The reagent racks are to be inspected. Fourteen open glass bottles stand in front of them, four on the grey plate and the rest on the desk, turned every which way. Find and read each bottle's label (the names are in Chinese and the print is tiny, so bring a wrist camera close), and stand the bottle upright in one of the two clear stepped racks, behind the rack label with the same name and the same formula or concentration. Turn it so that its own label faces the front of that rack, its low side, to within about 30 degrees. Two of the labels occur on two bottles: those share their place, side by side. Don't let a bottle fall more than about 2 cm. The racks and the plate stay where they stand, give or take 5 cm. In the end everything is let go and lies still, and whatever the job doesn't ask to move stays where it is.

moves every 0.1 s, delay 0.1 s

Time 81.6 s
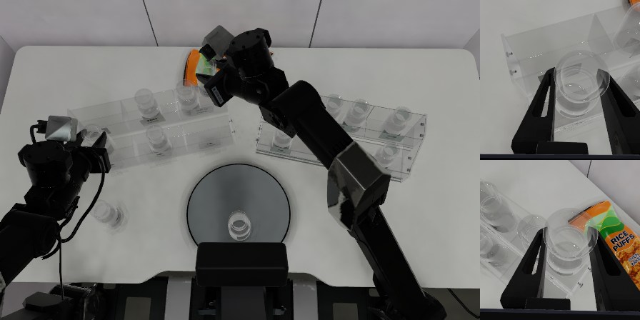C568 R481664366435550557566500575036 L426678339510548587600497490037

R503508498 L500513500
R502506499 L500513500
R502511500 L500516500
R501514500 L500519500
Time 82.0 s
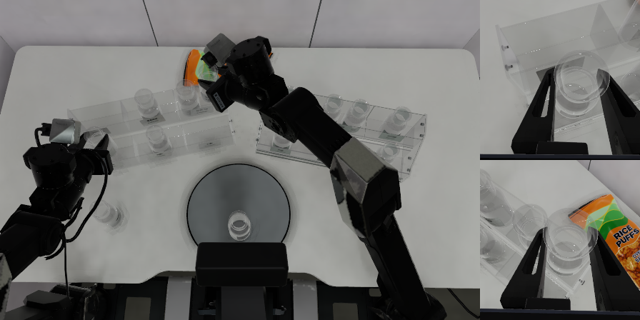C568 R481668365435550557566500575036 L426682339510548587599497490037

R502519500 L500523499
R502521500 L500525499
R502520500 L500524499
R501516500 L500521499
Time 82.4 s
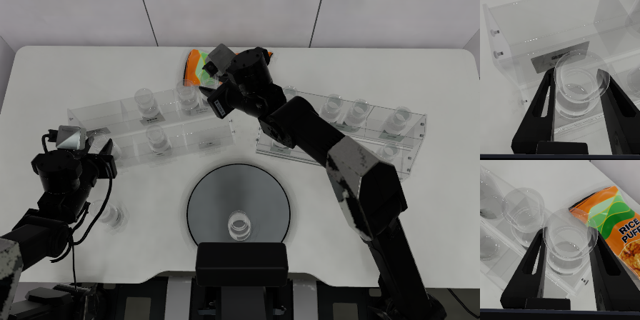C568 R481676366435550557566500575036 L426689339510548587599497490037

R501507500 L500513499
L500507499
L500503500
hold
